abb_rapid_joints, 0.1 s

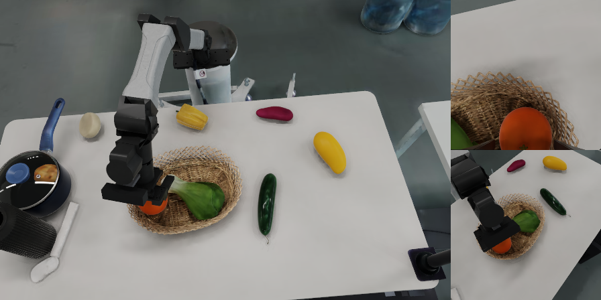R joints -14 135 125 -51 0 0, 522 -134 78, 47 -12 -87, -25 -97 0, 74. Camera 826 75 879, -46 -1 -89, 5 100 -4
MoveAbsJ [-14.3,135.0,124.8,-50.5,0.4,-0.2], vmax, fine, tool0;
g_MoveTo 74.0;

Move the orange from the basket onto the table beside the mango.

MoveAbsJ [-14.4,136.5,125.1,-50.2,0.4,0.2], vmax, fine, tool0;
